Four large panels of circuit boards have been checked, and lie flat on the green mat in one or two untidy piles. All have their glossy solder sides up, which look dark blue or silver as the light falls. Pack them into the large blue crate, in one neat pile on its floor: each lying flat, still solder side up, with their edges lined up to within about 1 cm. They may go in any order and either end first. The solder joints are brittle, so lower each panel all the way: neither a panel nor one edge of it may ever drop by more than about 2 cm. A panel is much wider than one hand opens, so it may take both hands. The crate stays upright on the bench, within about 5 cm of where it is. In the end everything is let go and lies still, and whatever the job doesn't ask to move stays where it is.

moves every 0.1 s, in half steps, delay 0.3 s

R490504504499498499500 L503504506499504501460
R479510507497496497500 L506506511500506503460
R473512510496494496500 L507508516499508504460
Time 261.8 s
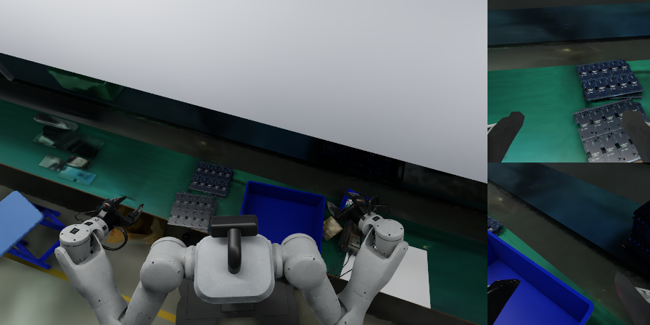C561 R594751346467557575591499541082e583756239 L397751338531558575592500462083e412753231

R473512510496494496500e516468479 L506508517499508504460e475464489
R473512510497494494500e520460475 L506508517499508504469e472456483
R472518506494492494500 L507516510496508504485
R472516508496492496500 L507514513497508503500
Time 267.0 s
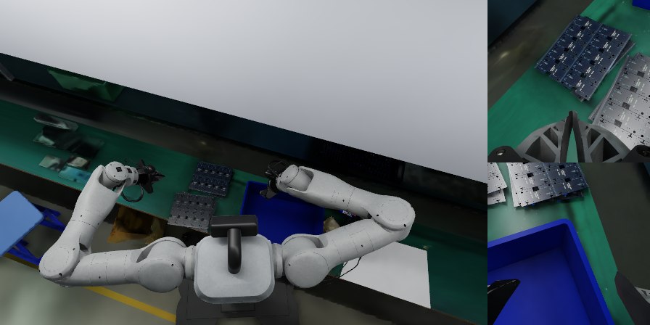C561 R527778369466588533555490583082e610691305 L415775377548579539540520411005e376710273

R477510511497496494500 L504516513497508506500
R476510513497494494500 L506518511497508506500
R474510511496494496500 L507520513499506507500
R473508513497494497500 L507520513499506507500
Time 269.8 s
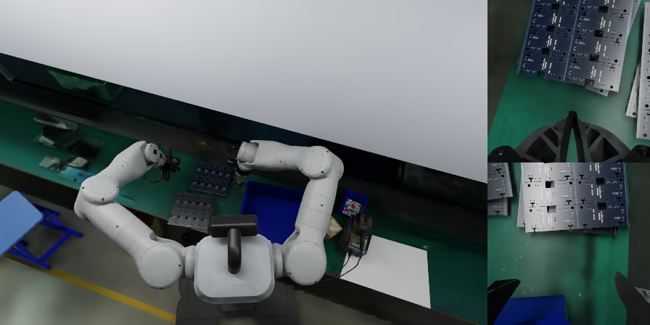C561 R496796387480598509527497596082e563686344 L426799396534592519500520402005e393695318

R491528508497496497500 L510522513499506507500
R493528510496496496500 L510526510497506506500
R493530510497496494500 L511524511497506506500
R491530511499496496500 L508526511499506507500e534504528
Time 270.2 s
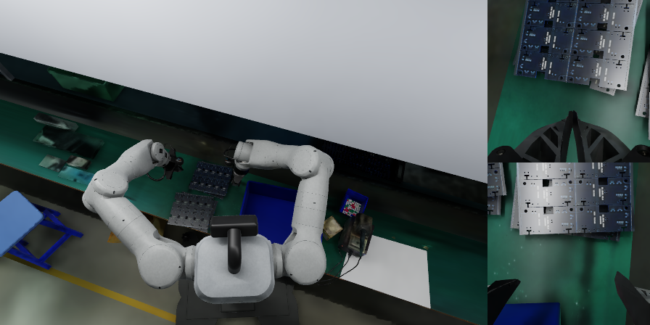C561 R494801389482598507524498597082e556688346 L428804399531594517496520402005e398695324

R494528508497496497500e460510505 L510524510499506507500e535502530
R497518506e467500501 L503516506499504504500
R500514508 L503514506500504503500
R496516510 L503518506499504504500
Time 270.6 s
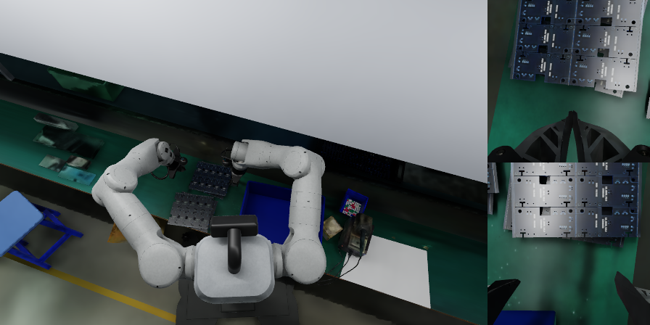C561 R492807390484599504521499598082e550692348 L430808401527595515491518402005e403697329

R494520506 L507518507497504506500e530504521
R496520504 L506516506e531502520
R496518504e475504500 L503514506499504504500
R496516504e472500500 L503514506499504504500
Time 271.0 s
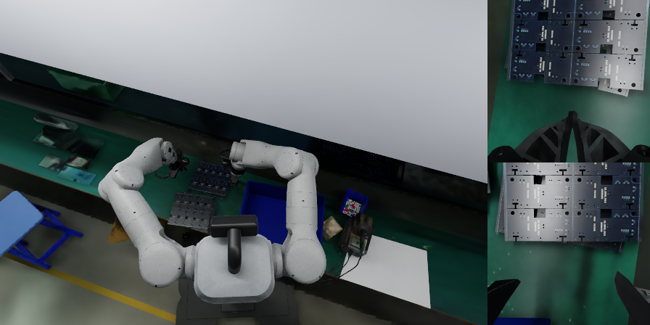C561 R491810392485599504520499598082e545693348 L431811402525596514488517402005e407698332

R500512506 L504514504
R500510506 L504512501500502503500
R497512500 L503510503500504503500e521500513
R497512503 L504508504e524500513
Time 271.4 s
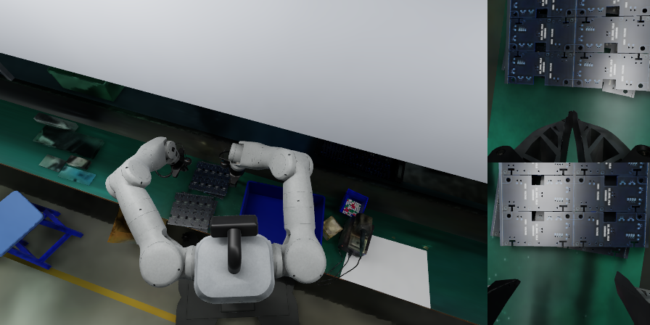C561 R490813393485599504520500598082e542695348 L432814404523597512486516402005e412699335

R497510503e477500497 L500508506499502504500
R497510503e475498497 L500506506
R503506506 L501508501
R501504504 L501506501500502503500
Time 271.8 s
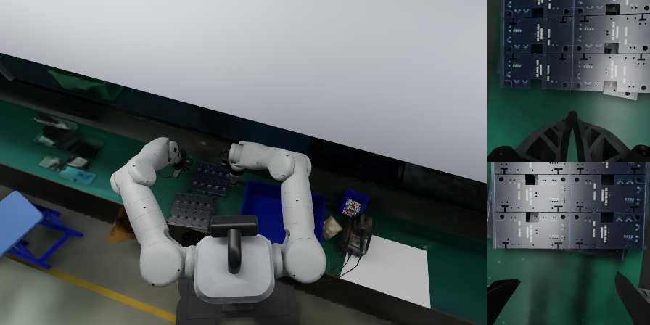C561 R489815393485599503520500598082e540697348 L433816404522597511484515403005e415700337

R499506501 L503506503e517498509
R497508500 L501506501e520498509
R499508501e480500497 L499504501
R499506501e477498497 L500500506
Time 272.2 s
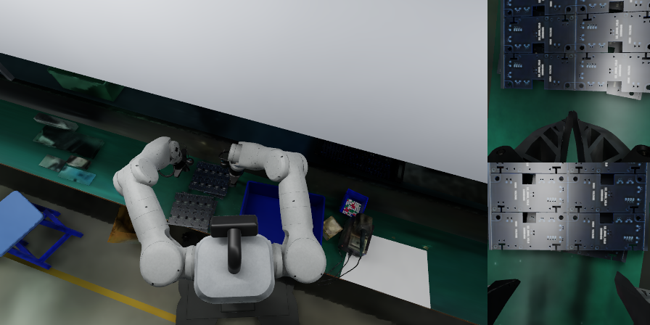C561 R489817394485599504520499598082e537696348 L433817405521597511483515403005e417700338

R501504504 L500502506499502501500
R500504506 L503504503
R497504503 L504506501
R499506501 L504506501
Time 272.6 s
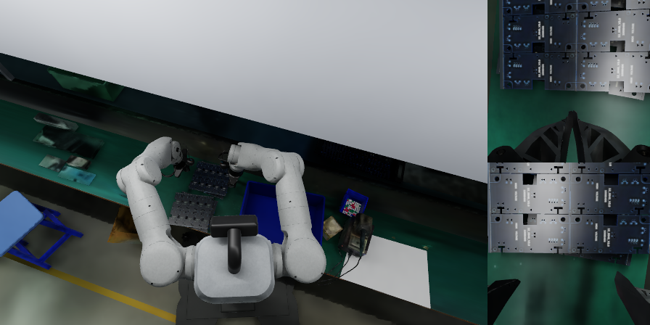C561 R489818394485599503520500598082e535697348 L433818405520597511482514403005e419701339

R499506501 L503506503501502501500e518498507
R499506501e482500496 L503504503e523498509
R497504500e480498497
hold
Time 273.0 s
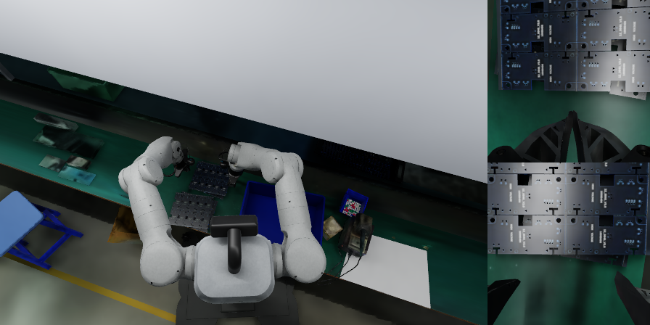C561 R488819394485599504520499598082e534697348 L433819406520598510481514403005e420702340

hold
hold
hold
hold
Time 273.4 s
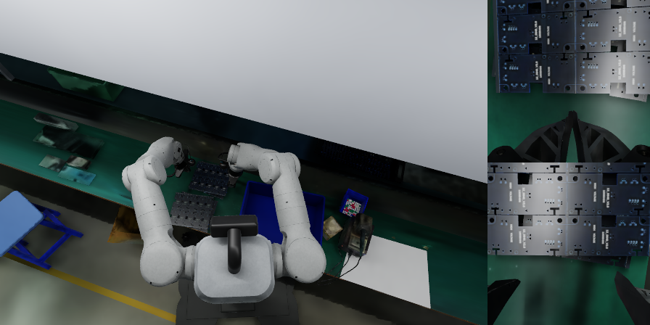C561 R488819394485599503520500598082e532698347 L434820405519598510480514403005e422701341

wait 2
R500512500 L501512499
R497524500 L503524497
R497532497 L504534493
R496530499 L504536493
R499528501500498500500 L506534494
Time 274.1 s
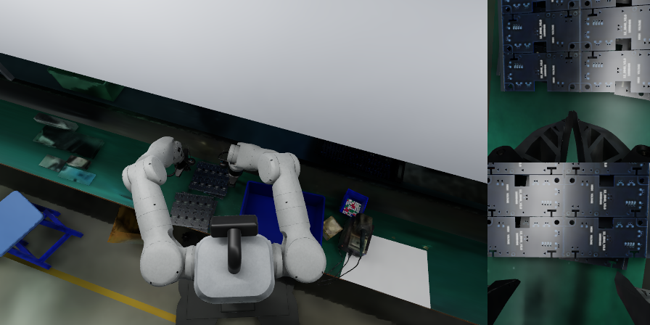C561 R488820395485599504520499598082e532699347 L434820406519598511480515403005e422702341

R499522501 L506524494
R499522499 L506522494e517516506
R496522499 L507524496e540514511
R499518499 L501520493
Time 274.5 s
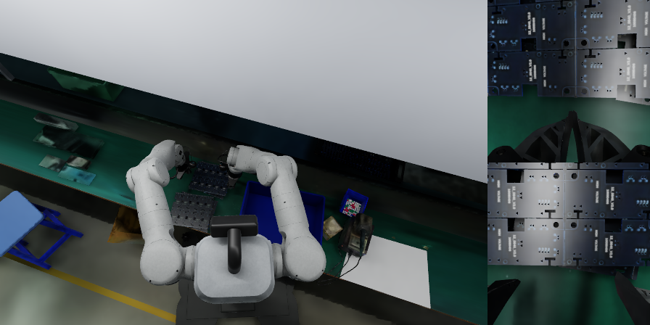C561 R487826395485599503520500598082e530704348 L434826406519598511480514403005e424706342

R494508500501498501500 L504512493496504501500
R487502501501498504500e492500497 L513504496496502496500
R484498501501500504500 L513504493
R487496501501500504500 L513504493497502497500
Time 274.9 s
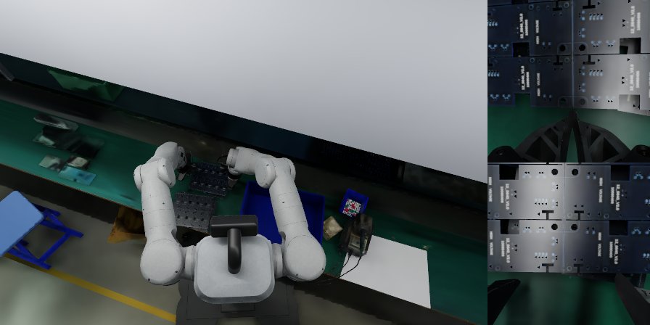C561 R486829395484599504520500598082e529707348 L436829406520597510481514403005e429708343

R484494504 L516504493497500494500
R483494503500500506500 L518504493497500494500
R482490504501500507500 L521502493497502494500
R479488504501500507500 L524500493497504494500
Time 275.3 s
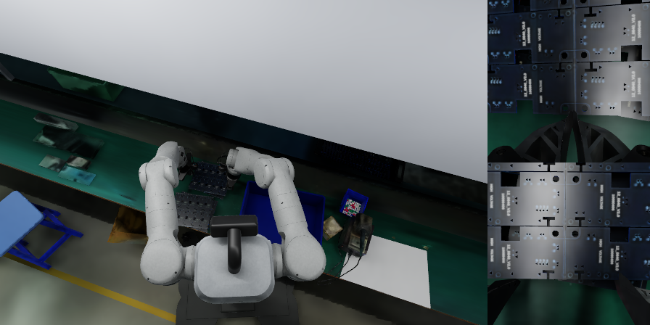C561 R485829395483598504519500598082e529707347 L436829405521597510481514403005e432708344

R476488504501500507500 L524500490499504493500
R473486504503500508500 L527500490499502493500
R470484504503500508500 L528500489496502493500
R467484504503500508500 L528502489496502493500
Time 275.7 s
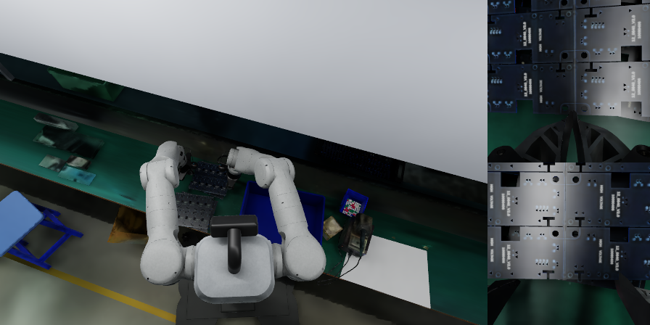C561 R485828395482598504519500598082e529706348 L437828406522597510481514403005e432708344

R469474506503500508500 L530490490499502493500
R470464504501500507500 L530480490499502493500
R469470506503500508500 L528484492497502494500
R467480504501500510500 L527498490497502494500
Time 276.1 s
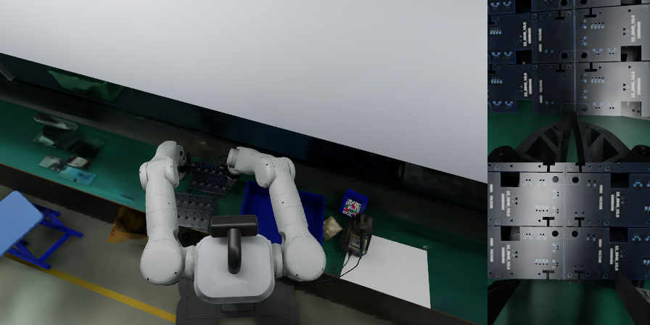C561 R485828395482598504520500598082e529705348 L437827405522597509481514403005e432708344

R469488503500500508500e489496497 L528504486496502493500
R469488503501498507500e489496497 L528504489496502493500
R470488507504498507500 L528504489497502494500
R472488508503498508500 L531504492499504493500
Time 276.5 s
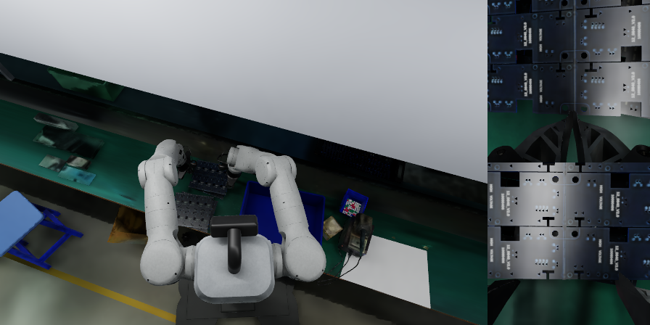C561 R485825395481598503521501598083e529703347 L437825405523597510481514403005e432705344

R470488504503498508500 L531504489497504494500
R472488506503498508500 L530504490496502493500
R470488504503500508500 L530504490496502493500
R470488504501500507500 L530506490499502493500
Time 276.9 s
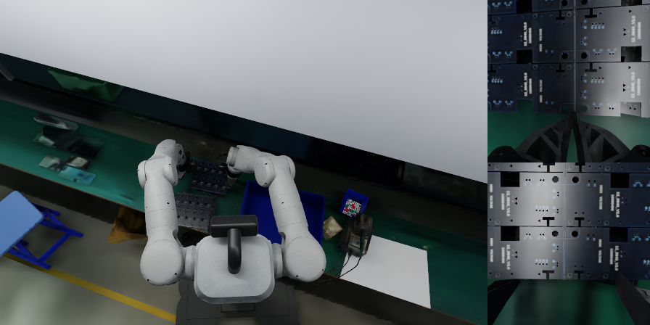C561 R485825395482598504520500598083e529703347 L436825406523597510481514403005e432705344

R472488503501500507500 L531506489499504493500
R470488504501498507500 L530504487497504494500
R470488504503498508500 L528504489497502494500
R470490504503498508500 L528504489497502494500
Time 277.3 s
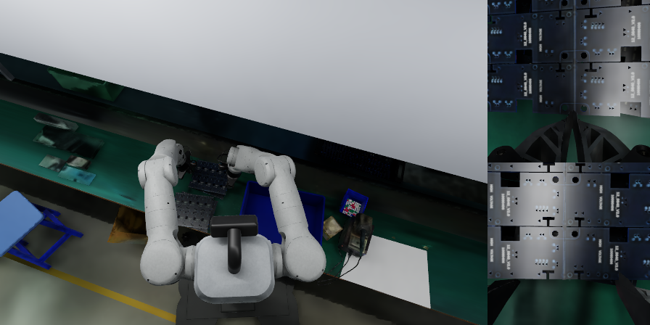C561 R485825395482598504520500598083e529703347 L437825406523597510481514403005e432705344

R470490504503500508500 L530504490496502493500
R470490504501500507500 L530504490496504493500
R470490504501500507500 L530506490499504493500
R472490503501498507500 L531506489499502493500
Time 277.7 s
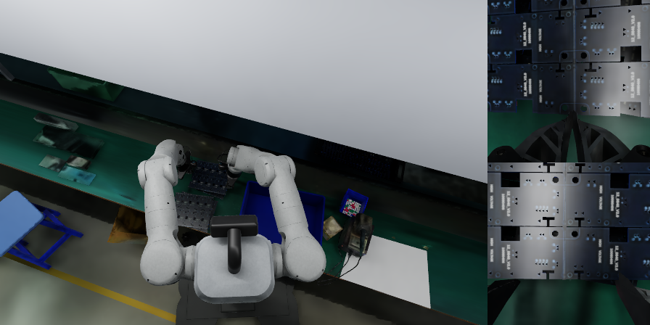C561 R485825395481598504520500598083e529703347 L436825405522597510481514403005e432705344

R472490503501498507500 L530504487496502493500
R470490504503498508500 L530504487496502493500
R470490504503500508500 L530504490499502493500
R470490504501500507500 L530504490499502493500
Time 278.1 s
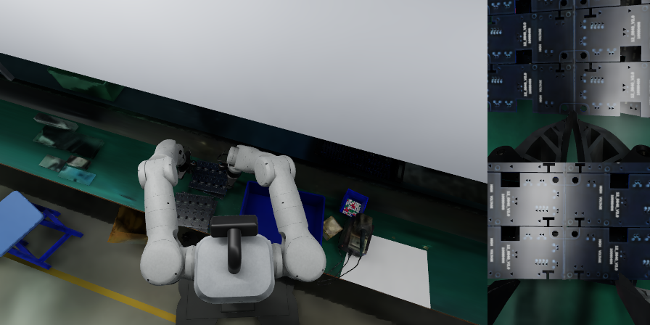C561 R485825395481598504520500598083e529703347 L436825406523597510481514403005e432705344

R470488504501498507500 L530504487497504494500
R470488504503498508500 L530504487497504494500
R470490504503498508500 L531504489496502493500
R470490504501500507500 L530504490496502493500
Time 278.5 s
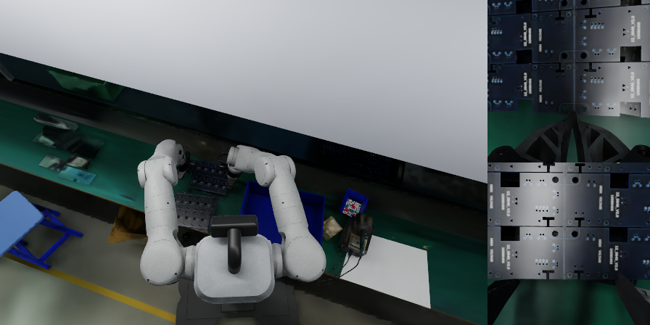C561 R485825395481598504520500598083e529703347 L436825406523597510481514403005e432705344

R472488506501500507500 L531506492497502494500
R472490503501500507500 L531506489499502493500
R472490503501498507500 L531506489499504493500
R472490503503498508500 L530504487496504493500
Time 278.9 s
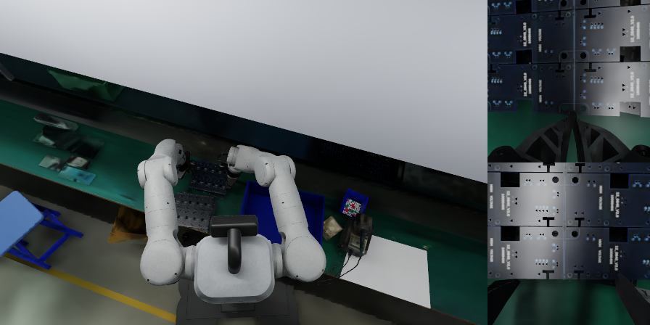C561 R485825395481598504520500598083e529703347 L436824406523597510481514403005e432705344

R472490503503498508500 L531504489496502493500
R472490503501500507500 L533506490499502493500
R473488504501500507500 L531506492499502493500
R470488504501500507500 L530504490497502494500
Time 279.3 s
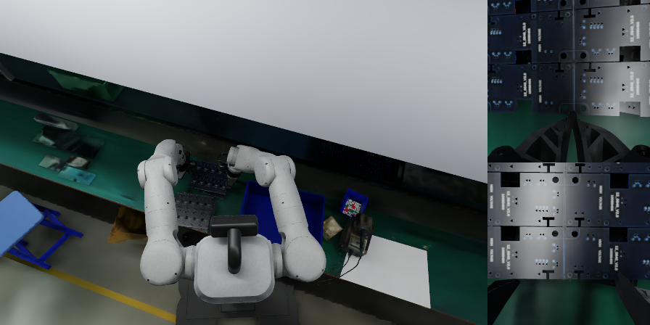C561 R485825395481598504520500598083e529703347 L436824405522597509481514403005e432705344

R470488504501498507500 L530504490497502494500
R470488504503498508500 L530504490497504494500
R470490504503500508500 L531504489496504493500
R472490503501500507500 L531504489496504493500
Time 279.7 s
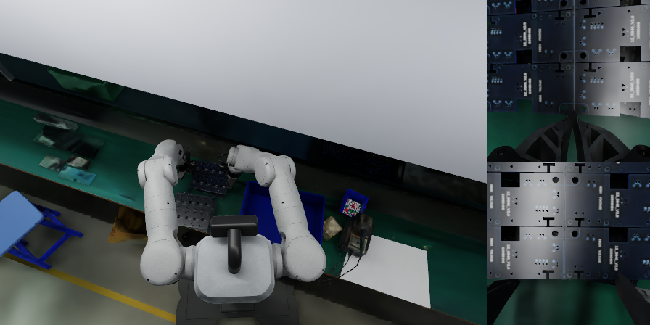C561 R485825395481598504520500598083e529703347 L436825405523597510481514403005e432705344

R472490503501500507500 L533504490499502493500
R473490504501498507500 L533504490499502493500
R470490504501498507500 L531504489497502494500
R470490504503498508500 L530504490496504493500
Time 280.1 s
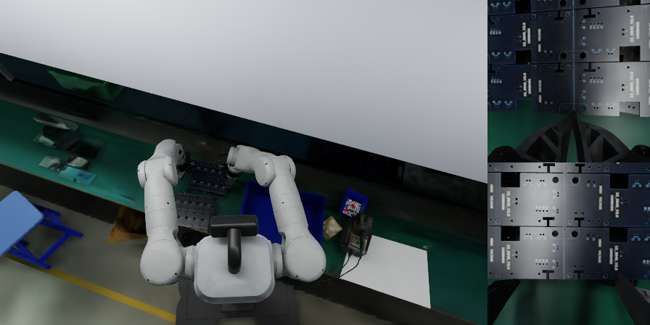C561 R485825395481598504520500598083e529703347 L436825405523597510481514403005e432705344

R472490503503500508500 L530504490496504493500
R472490503501500507500 L533504490499502493500
R472488503501500507500 L533504490499502493500
R470488504501498507500 L531504489497502494500
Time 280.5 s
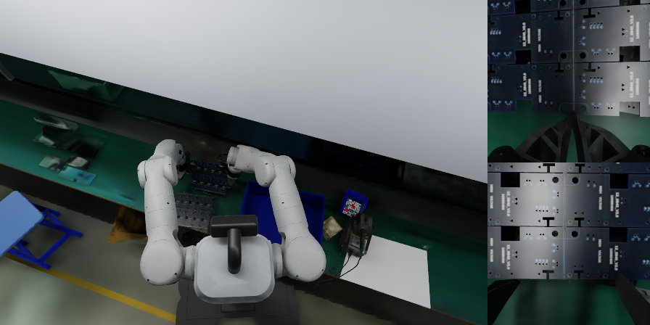C561 R485825395481598504520500598083e529703347 L436825405522597509481514403005e432705344

R470490504501498507500 L530504490497504494500
R470490504503498508500 L530504490496504493500
R472490503504500507500 L531504489496504493500
R472490503503500506500 L533506490499502493500
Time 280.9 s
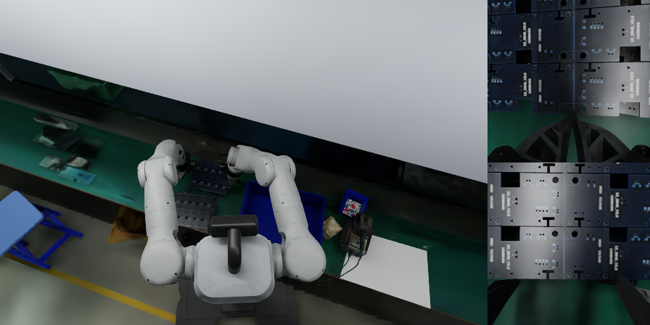C561 R485825395481598504520500598083e529703347 L436825405522597510481514403005e432705344

R472488503501500507500 L533504490499502493500
R470488504501498507500 L530504490497502494500
R470488504501498507500 L530504490497502494500
R470490504501498507500 L530504490497502494500
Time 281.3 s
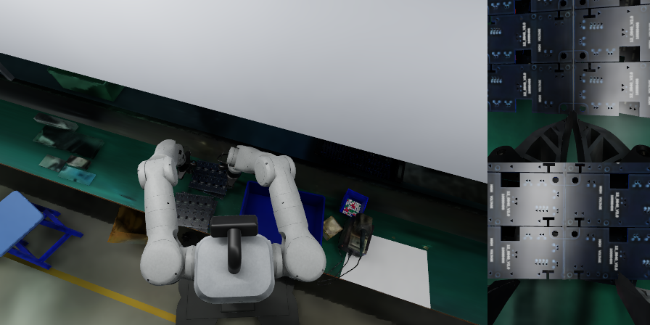C561 R485825395482598504520499598083e529703347 L437825406523597510481514403005e432705344

R470490504501498507500 L530504490496504493500
R472490503503498508500 L531504489497504492500
R473490504503500508500 L533504490499502493500
R472490503501500507500 L531504489497502494500
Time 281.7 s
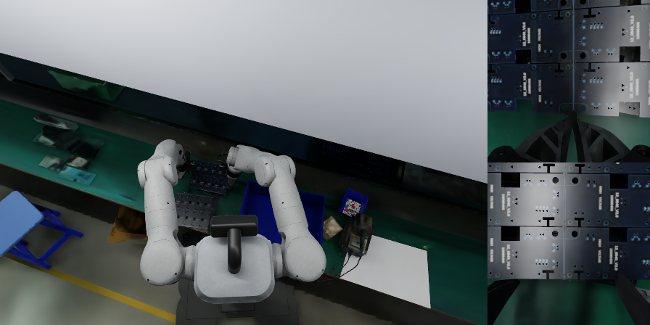C561 R485825395481598504520500598083e529703347 L436825405522597509481514403005e432705344

R470490504501498507500 L531502492497502494500
R470490504501498507500 L531504492497502494500
R473490504501500507500 L531504492499504493500
R473490504501500507500 L533504490499504493500
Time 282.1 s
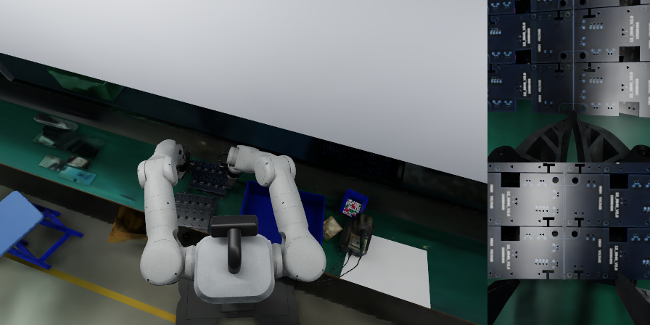C561 R485825395481598504520500598083e529703347 L436825405523597510481514403005e432705344

R473490504501498507500 L533504490497504492500
R472490503503498508500 L531502489496502493500
R473490504504500507500 L531504492497502494500
R472490503501500507500 L533504490499502493500
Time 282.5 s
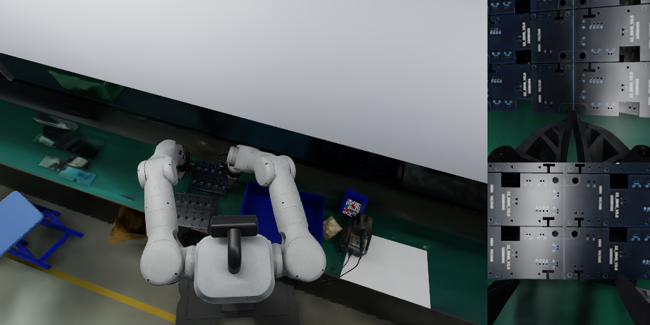C561 R485825395481598504520500598083e529703347 L436825405522597510481514403005e432705344

R472488503501500507500 L531504492499502493500
R470490504501498507500 L530504490497502494500
R470490504503498508500 L530504490496502493500
R470490504503498508500 L530504490496504493500
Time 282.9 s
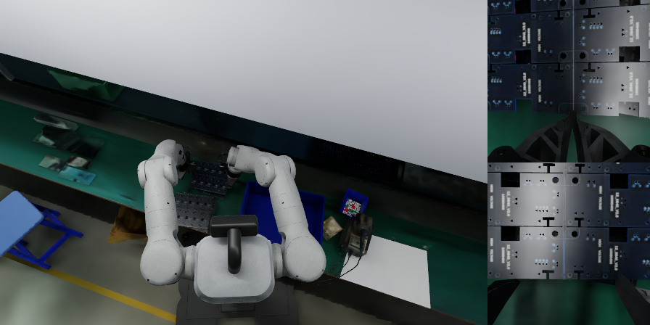C561 R485825395481598504520500598083e529703347 L436825405523597510481514403005e432705344

R472490503501500507500 L533504490499504493500
R472490503501500507500 L533504490499502493500
R472490503501498507500 L531504489496502493500
R470488504501498507500 L530504490496502493500
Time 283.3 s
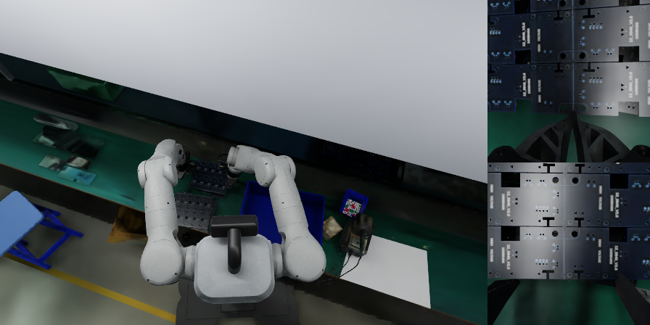C561 R485825395481598504520500598083e529703347 L436825405522597509481514403005e432705344

R470488504503498508500 L531504492499502493500
R472490503501498507500 L531504489499502493500
R472490503501498507500 L531504489497502494500
R470490504503500508500 L530504490497502494500
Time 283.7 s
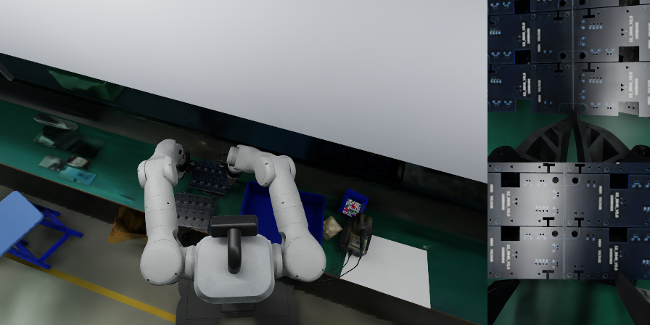C561 R485825395481598504520500598083e529703347 L436825405523597509481514403005e432705344

R470490504503500508500 L531504492499504493500
R470490504501500507500 L531504492499504493500
R470490504501498507500 L530504490496502493500
R470490501501498507500 L530504490496502493500
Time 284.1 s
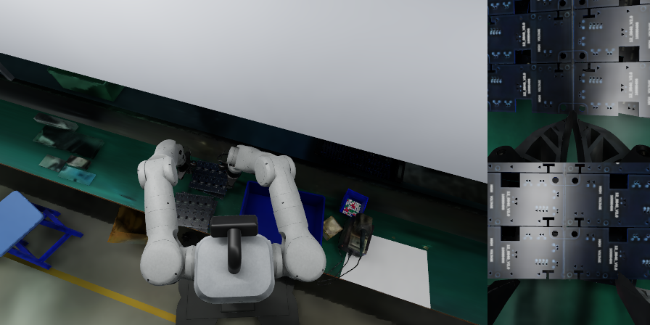C561 R485825395481598504520500598083e529703347 L436825405523597510481514403005e432705344

R472490503501498507500 L530504490499502493500
R472490503501498507500 L531504489499502493500
R472490503503500508500 L531504489497504494500
R470490504503500508500 L530504490497504494500
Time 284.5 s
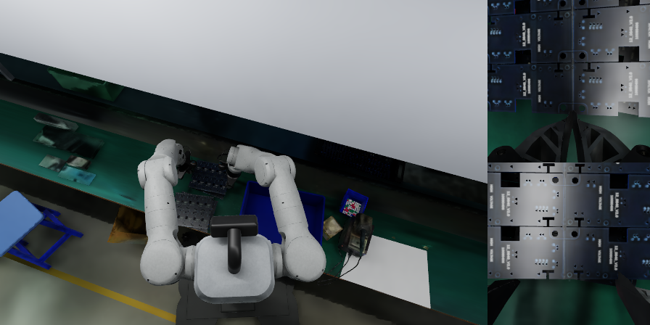C561 R485825395481598504520500598083e529703347 L436825405523597510481514403005e432705344

R469488503501500507500 L530504490497504494500
R470488504501498507500 L530504490497502494500
R470488504501498507500 L530504490496502493500
R470490504503498508500 L530504490496502493500
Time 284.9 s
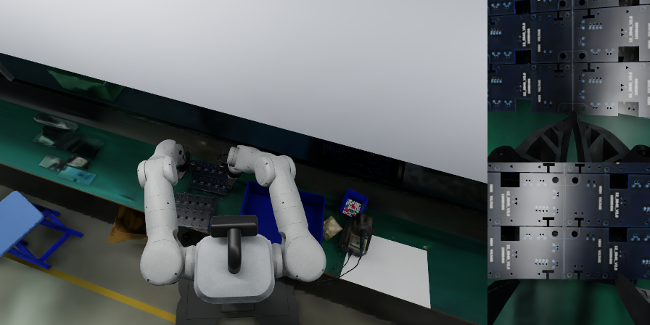C561 R485825395481598504520500598083e529703347 L436825405523597510481514403005e432705344

R470498504503500508500 L531514492499504493500
R472506503501500507500 L531520492499504493500
R472504503501498507500 L531520489499502493500
R472502503503498506500 L531518489496502493500
